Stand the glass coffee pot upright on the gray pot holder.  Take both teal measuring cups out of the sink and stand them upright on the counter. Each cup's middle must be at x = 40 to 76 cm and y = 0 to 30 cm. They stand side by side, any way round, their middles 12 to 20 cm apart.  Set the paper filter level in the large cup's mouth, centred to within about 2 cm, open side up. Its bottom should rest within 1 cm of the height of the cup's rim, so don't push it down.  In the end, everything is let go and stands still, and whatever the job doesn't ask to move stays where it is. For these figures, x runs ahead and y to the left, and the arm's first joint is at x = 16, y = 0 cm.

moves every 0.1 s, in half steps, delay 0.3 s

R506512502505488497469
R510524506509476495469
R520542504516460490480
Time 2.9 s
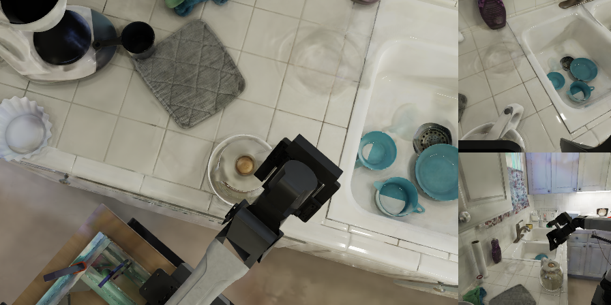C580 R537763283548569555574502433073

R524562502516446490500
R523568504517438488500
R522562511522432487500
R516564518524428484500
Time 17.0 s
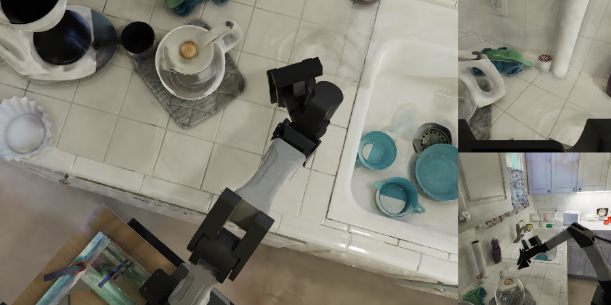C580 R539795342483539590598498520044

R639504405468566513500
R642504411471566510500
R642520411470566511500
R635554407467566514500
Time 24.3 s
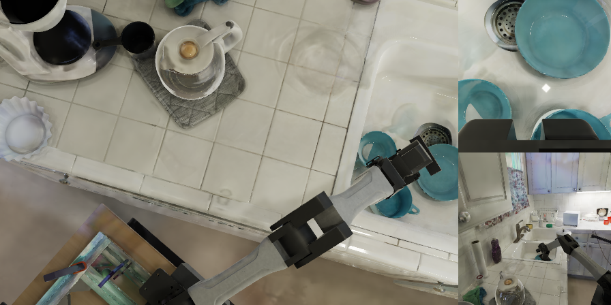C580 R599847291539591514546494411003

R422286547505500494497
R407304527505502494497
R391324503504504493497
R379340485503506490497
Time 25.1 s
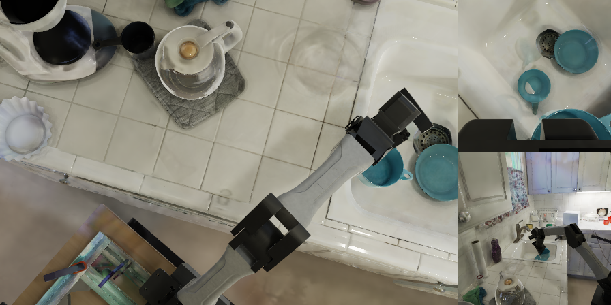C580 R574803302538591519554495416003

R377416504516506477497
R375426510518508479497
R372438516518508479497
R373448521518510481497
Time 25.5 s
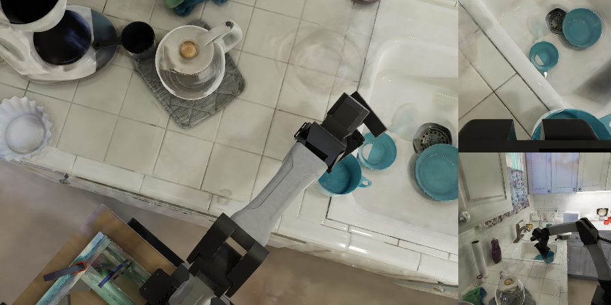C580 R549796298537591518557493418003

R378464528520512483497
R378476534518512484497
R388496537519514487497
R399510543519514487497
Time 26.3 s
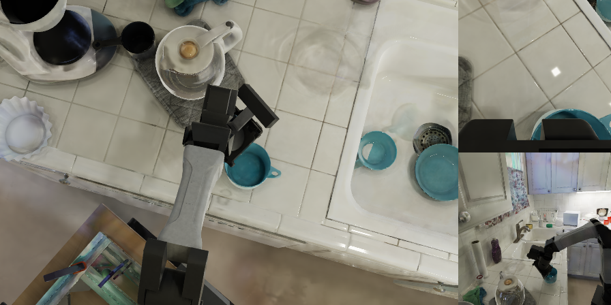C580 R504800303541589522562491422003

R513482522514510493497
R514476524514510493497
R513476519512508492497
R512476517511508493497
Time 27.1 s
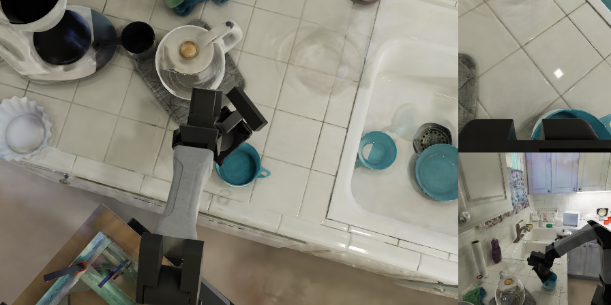C580 R504804304544587523558492419003

R501482511
R501484508
R499488504
R500492500
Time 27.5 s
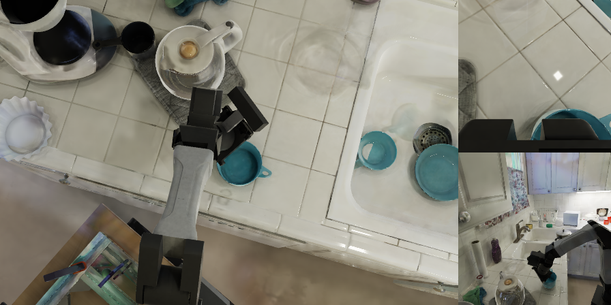C580 R505803305546586523556493417003

R498492499
R498494499
R498496499
hold
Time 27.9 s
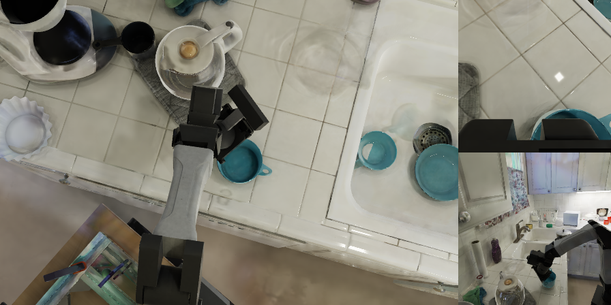C580 R505802306546585524555494417003

hold
hold
R498510499
R498516499
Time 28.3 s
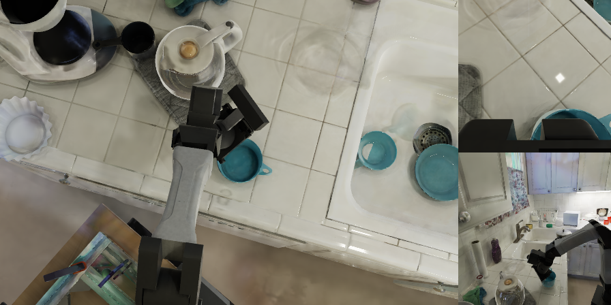C580 R505801306546585525555495417003

R498522499
R500522497
R499528494
R499536492
R497542487493498502497
R497542485492498501497
R496540483490498502497
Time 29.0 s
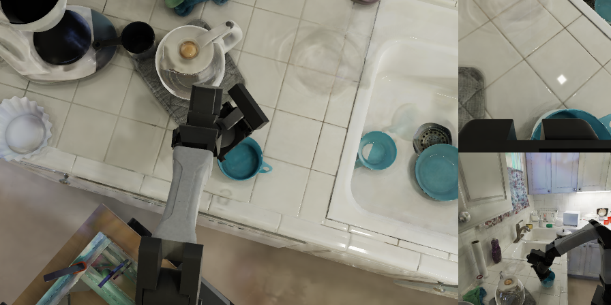C580 R505801308547584528555497417003

R496538483490498502497
R496538483490498502497
R497538482490498502497
R495538481490498502497
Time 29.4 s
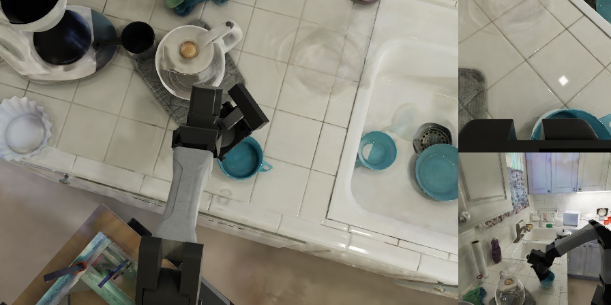C580 R505802308547584528555497417003

R496534483490498502497
R496524489492498501497
R497516497
R498510499
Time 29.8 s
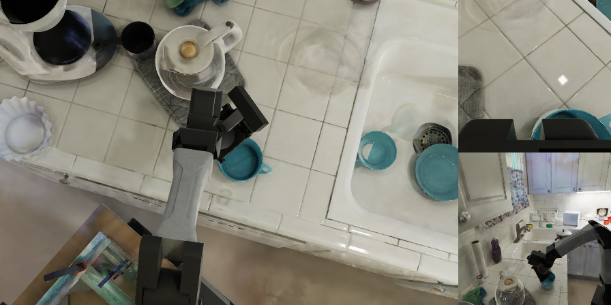C580 R505804307547584527555496417003

R500504497
R500504497
R500504497
R500504497
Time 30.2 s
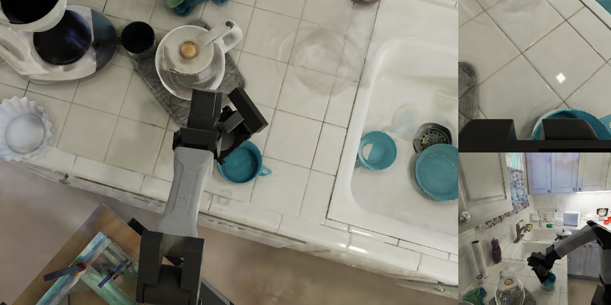C580 R505806306546585526556495417003

R500504497
R500504497
R500504497
R500502497
R500502497
hold
R500502497499500502530
R500502497499500502530
R500502497499500502526
R498496499
R499492502
R499492502
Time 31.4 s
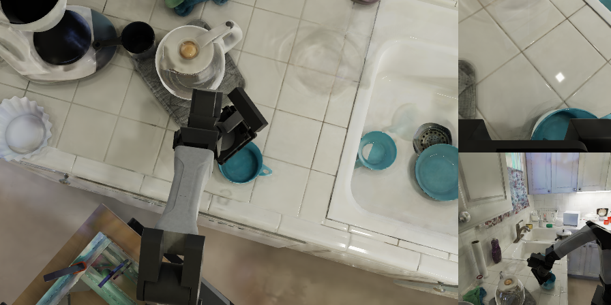C580 R505807306546585524556493417034

R499492502
R497492500
R499492502
R499478502
R499462502
R499436504
R500410513506502499500
R536390517513504500500
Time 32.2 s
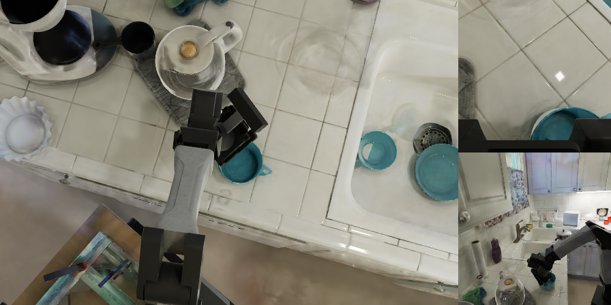C580 R505808305545586523556492418033

R569384511516508503500
R612408494513510506500
R642432486512510507500
R649462481512506507500
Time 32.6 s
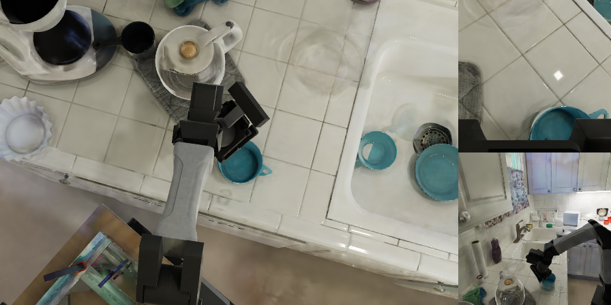C580 R506799306545586524556494417033

R646478487512502507500
R645498498513498506500
R650514511516498506500
R650530514516498506500
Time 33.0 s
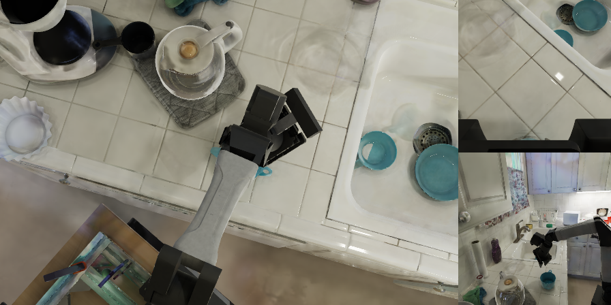C580 R531790300543587523546501411033

R653536513517498504500
R652544518519498503500
R652550520520500501500
R648560519518500500500
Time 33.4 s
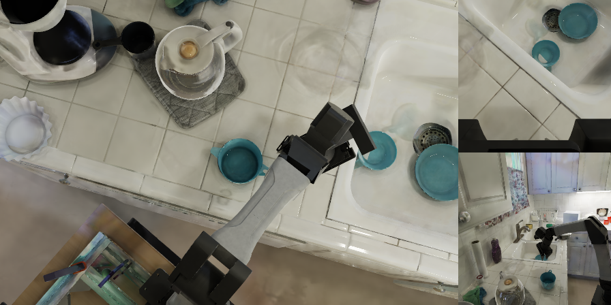C580 R554796297538589524542506409033

R644570518518502500500
R635580519518504500500
R630588520518504500500
R618600521516504500500
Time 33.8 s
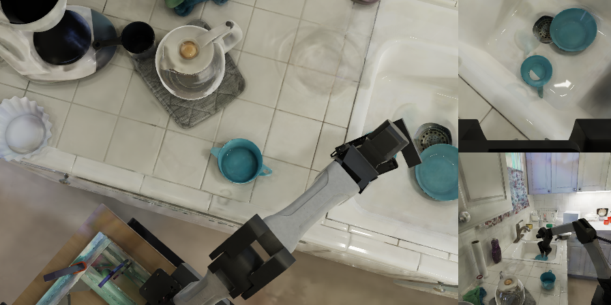C580 R575807296535589528538513409033

R611610520516506500500
R593622520516506500500
R577630517514508502500
R554614514513506500500
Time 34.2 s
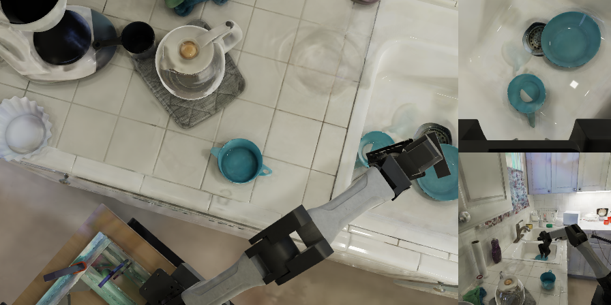C580 R592824297532589531534520408033

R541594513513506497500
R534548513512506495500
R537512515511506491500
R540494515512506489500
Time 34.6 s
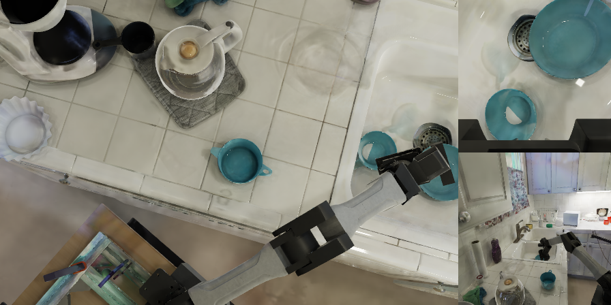C580 R598843297529590533532524408033

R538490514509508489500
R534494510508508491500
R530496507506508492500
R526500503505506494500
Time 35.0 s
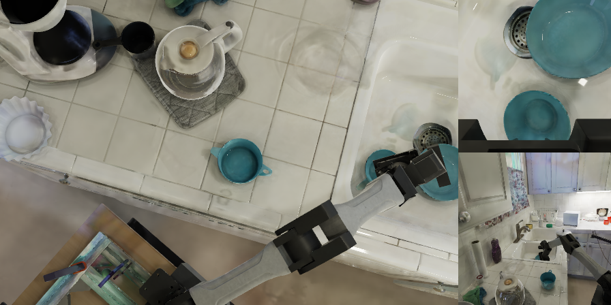C580 R598847298529589535532525409033

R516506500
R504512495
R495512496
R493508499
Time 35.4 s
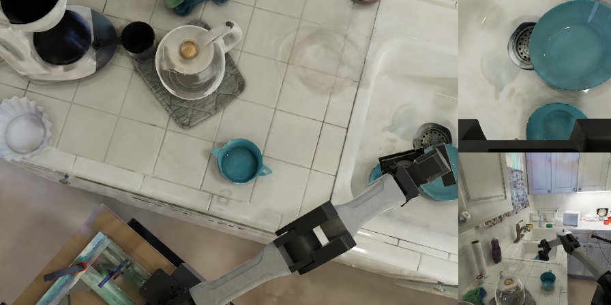C580 R603845300533587537531527409033

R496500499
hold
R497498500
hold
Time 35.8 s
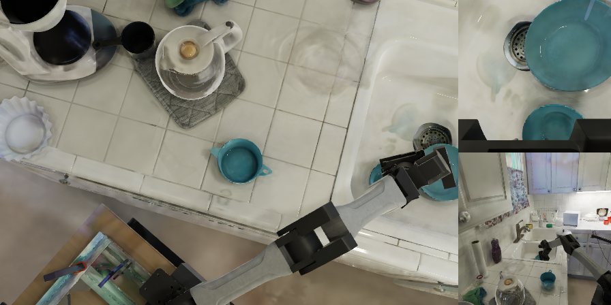C580 R602847299533587537530527409033

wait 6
R494492510490500497504
R493484520479500490500
R494486526473500485500
R489492532472500484500
R482508524473500488500
R483522504475502495500
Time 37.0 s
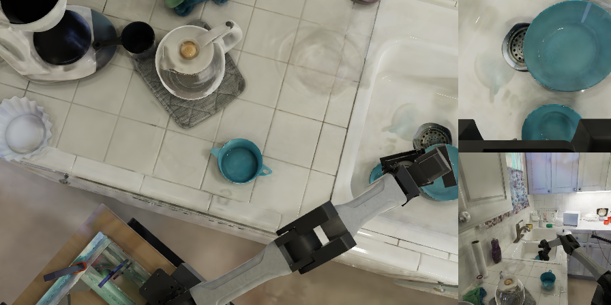C580 R603845300535588533530523407037

R489530491477504496500
R491532489478504498500
R492530494478504495500
R493526499481504495500
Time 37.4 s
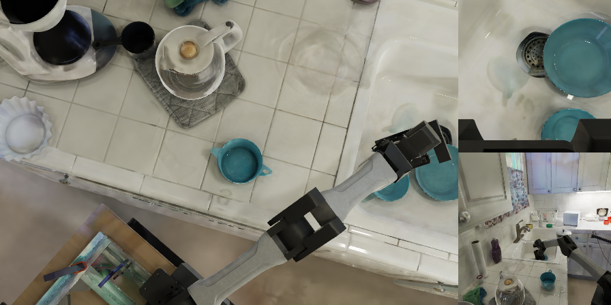C580 R601843307542587525533511406037

R489520504485502496500
R487514503490500499500
R490512499492500501500
R494512495494500501500
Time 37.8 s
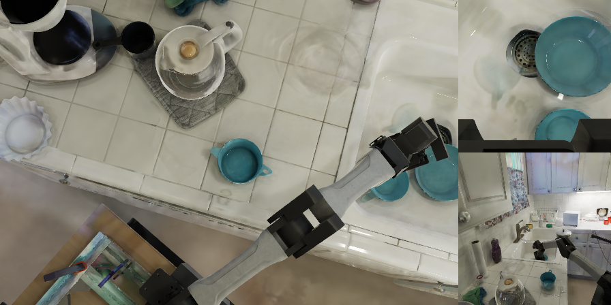C580 R602846306545588518531503405037

R494514495
R493514496
R493514496
R491514498
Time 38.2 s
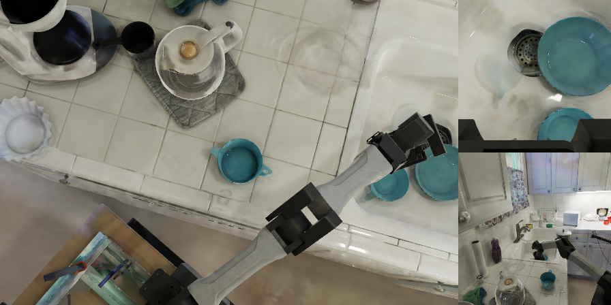C580 R602845306546587516531501405037

R493508499
R494502501
R497500500
R496502499
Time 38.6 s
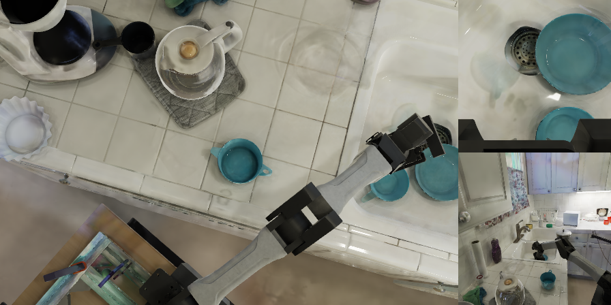C580 R601847306545588515531500405037

hold
hold
hold
R503494503
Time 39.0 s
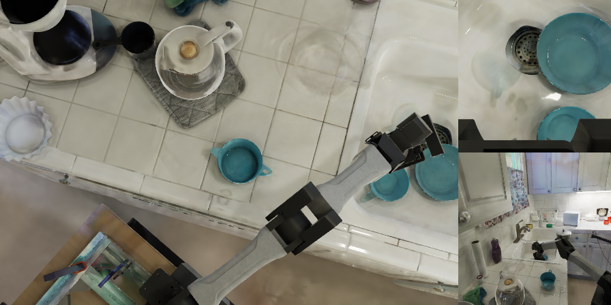C580 R601848306545588515531500405037

R503494503
R503494503
R503508500
R501522496
R502534494
R507534495
R515528497504500495500
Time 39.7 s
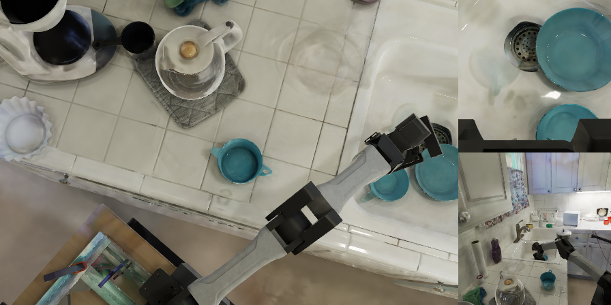C580 R600849305544589514531500405037

R517526498504500495500
R514530493
R512532489
R510532488
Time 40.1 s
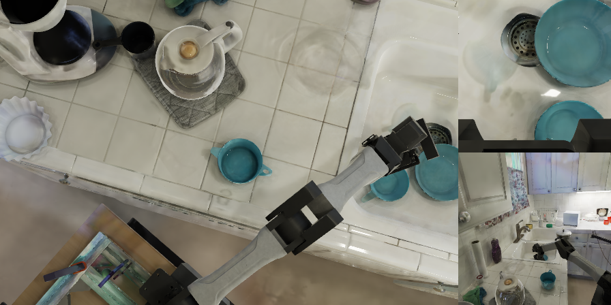C580 R599852305544589514531500405037

R512532486
R513532485
R514526486
R514522486
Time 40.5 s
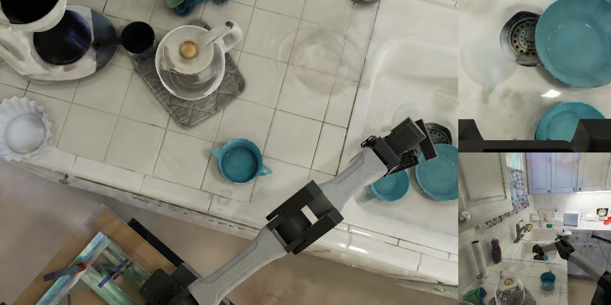C580 R599854304544589514532499405037

R514518486
R514516486
R516514487
R516514487
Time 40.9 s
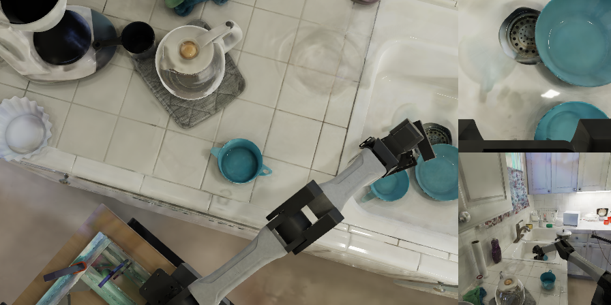C580 R599856304544589514532499405037

R513512490
R508510494
R502504501
R499498507
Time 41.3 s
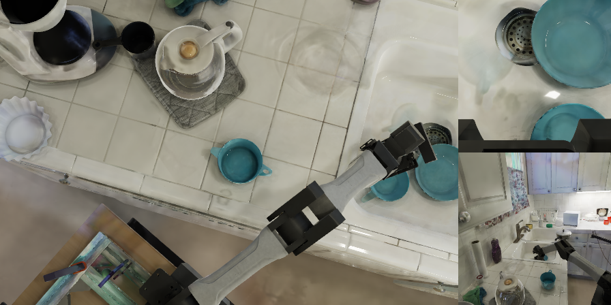C580 R601857302545588514531499405037

R498496509
R499496507
R498496506
R498496506
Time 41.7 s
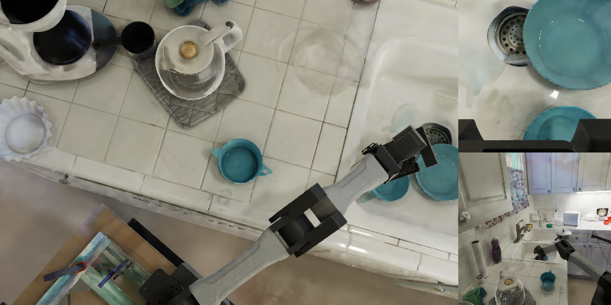C580 R601858302545588514531499405037

R499496504
R500496503
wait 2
R500496500500500500463
R500496500500500500463
R502496501500500500476
R498498499500502500486
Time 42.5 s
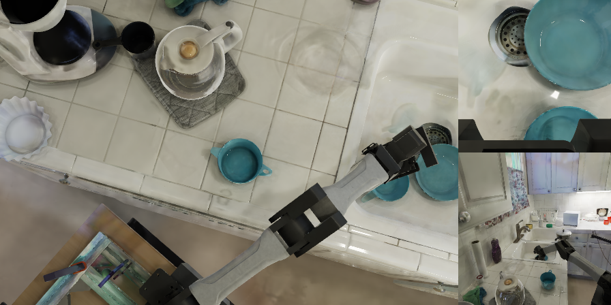C580 R601858302545588514531500405030

R497500500502502501486
R496502499502502501487
R496480499499500502490
R496458499
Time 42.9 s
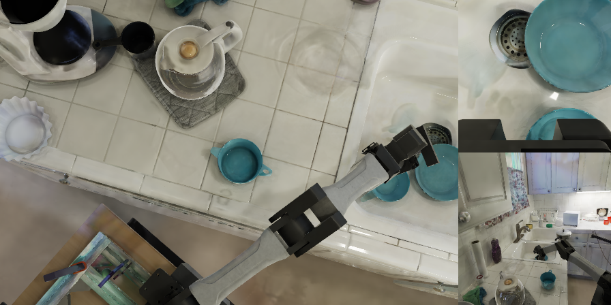C580 R602858302545588514532499405013

R494432501494496498490
R493410499491494498490
R484384500487490497489
R479370503484488494493
R475360508482486493500
R476356506482484490500
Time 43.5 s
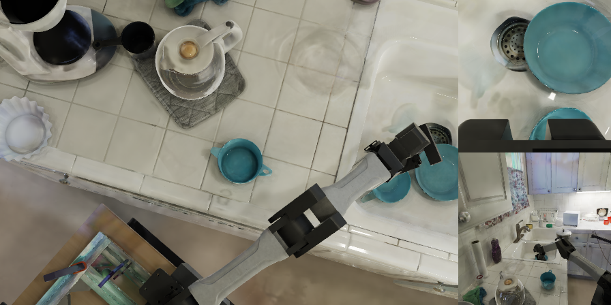C580 R602851301546588512533496406003

R479350503480486486500
R483346496480488483500
R474332497480486481498
R463320500478484479498
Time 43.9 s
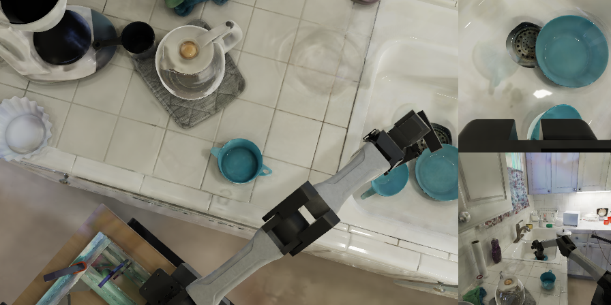C580 R597838304544589511540491409001

R442316507475484479498
R426322511474484478498
R403344513473484480498
R388362513473484480498
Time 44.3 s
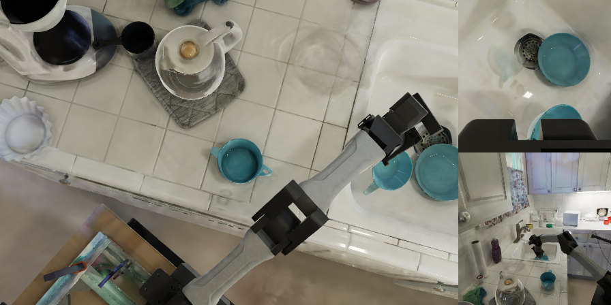C580 R592819306549587507545482413001

R373390509473484480498
R364414506473486480498
R363442505474490478498
R366458508478492476498
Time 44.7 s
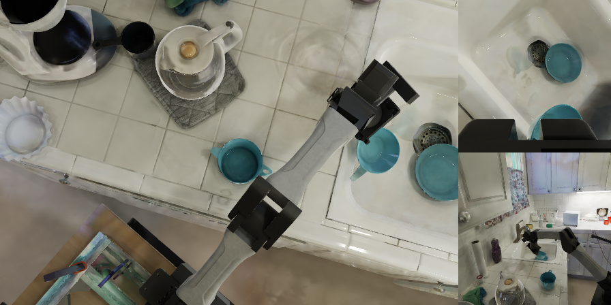C580 R574802313554584504553470421001

R377480507481494476498
R388496506484494476498
R432504498490498478498
R470508493495502481498
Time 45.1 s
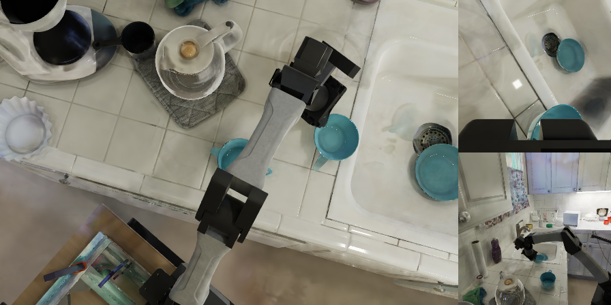C580 R550802317558581499560456433001

R502490494503506481498
R523476498508508484498
R520474498509508486498
R518474500509506489498
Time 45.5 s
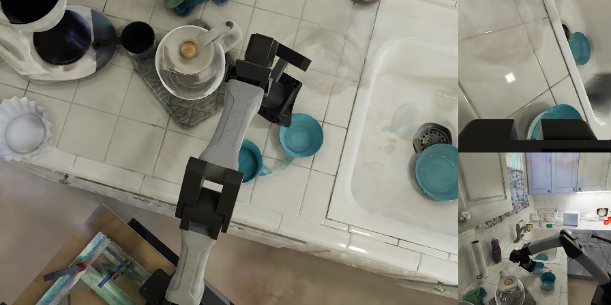C580 R538808318562578495561448441001

R517476498508506491498
R517474498508504491498
R514474499506504492498
R511474499506504492498
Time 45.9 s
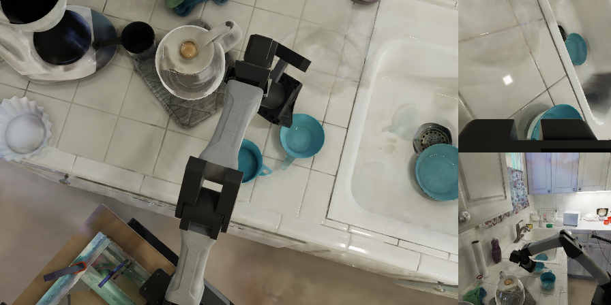C580 R538808318563577495560447440001

R509476502505502494498
R506482502
R502490501
hold
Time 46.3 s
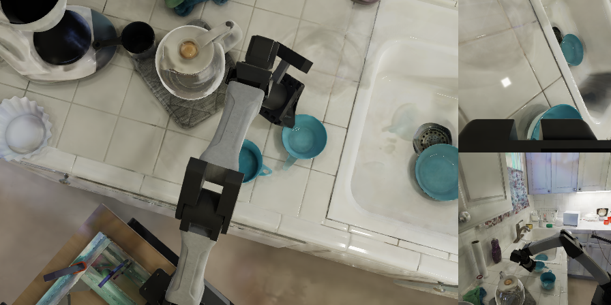C580 R540806317565575495557447437001

R498504499
R498506499
R498504499
R498504499
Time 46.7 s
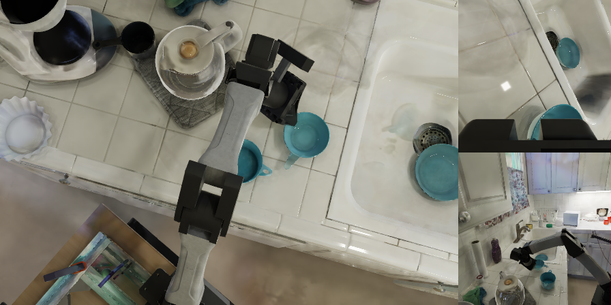C580 R540805318567575496556447436001

R498504499
R498504499
R498504499
R498504499
R498504499
R498510499
R498516499
R498522499
R497526500
R500528503
R499524504
R501518506
R501516506
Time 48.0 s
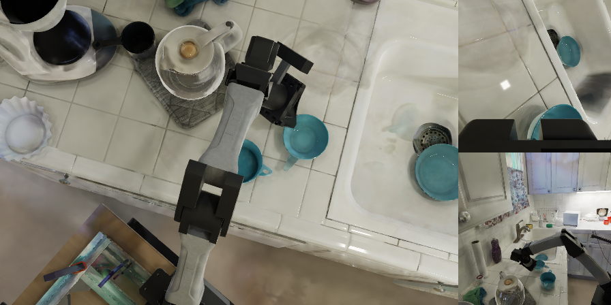C580 R540806317566575496556447437001

R501514506
R499514504
R500514503
R500514503
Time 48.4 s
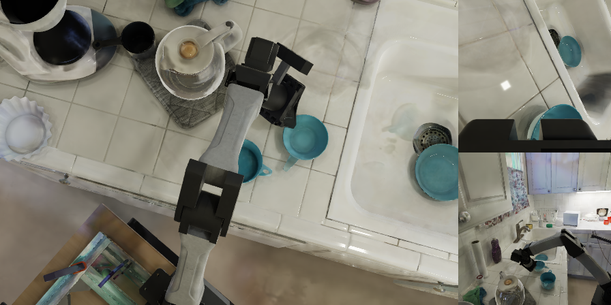C580 R540807317566575496556447436001

R499514502
R498514499
R497514497
R497514497
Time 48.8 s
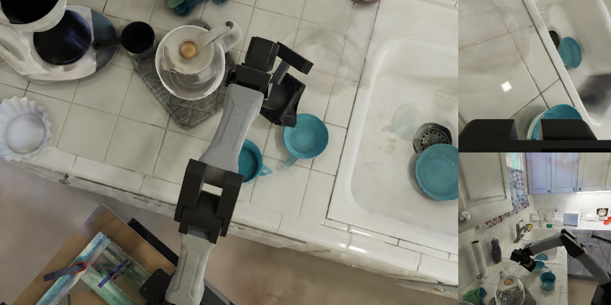C580 R540807318567574497556447436001

R497510497
R498506499
hold
hold
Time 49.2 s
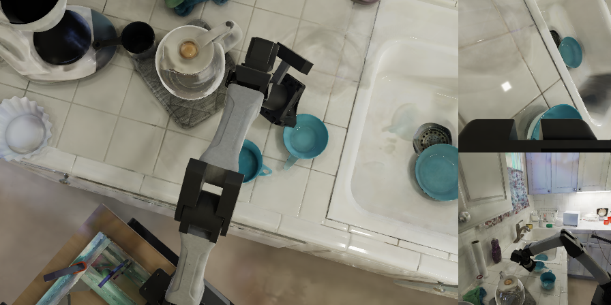C580 R540808318567575496556447436001

R498502499499500502530
R498502499499500502530
R498500499500500500526
R500500500
R500498500
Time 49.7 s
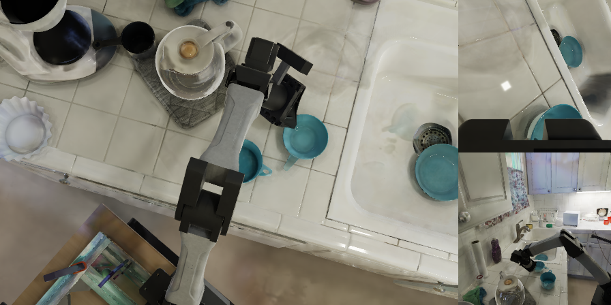C580 R540809317566575496556447436027

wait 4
R495488506
R491476511
R483456520502500501500
R477436528503498503500
R439416527510490513500
